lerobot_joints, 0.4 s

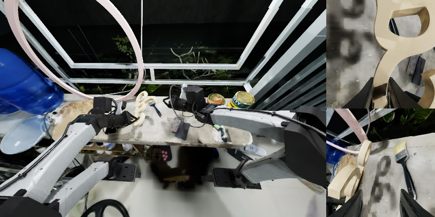R joints 40 94 54 15 -13 46, 343 38 167, 53 74 -42, 31 -63 -71, 45. L joints 2 58 36 -37 29 -22, 246 225 117, 47 -48 -75, 10 -81 58, 19. Camera -25 34 619, 57 5 -82, 5 -100 -3
{"right_j1.pos": 40.3, "right_j2.pos": 94.2, "right_j3.pos": 53.7, "right_j4.pos": 15.4, "right_j5.pos": -12.6, "right_j6.pos": 46.0, "right_grip.pos": 46, "left_j1.pos": 1.7, "left_j2.pos": 58.0, "left_j3.pos": 36.0, "left_j4.pos": -36.8, "left_j5.pos": 29.3, "left_j6.pos": -21.5, "left_grip.pos": 19}

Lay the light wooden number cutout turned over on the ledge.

{"right_j1.pos": 43.0, "right_j2.pos": 87.2, "right_j3.pos": 44.2, "right_j4.pos": 32.0, "right_j5.pos": -11.9, "right_j6.pos": 64.9, "right_grip.pos": 47, "left_j1.pos": 2.4, "left_j2.pos": 59.8, "left_j3.pos": 36.0, "left_j4.pos": -22.5, "left_j5.pos": 48.5, "left_j6.pos": -38.6, "left_grip.pos": 0}
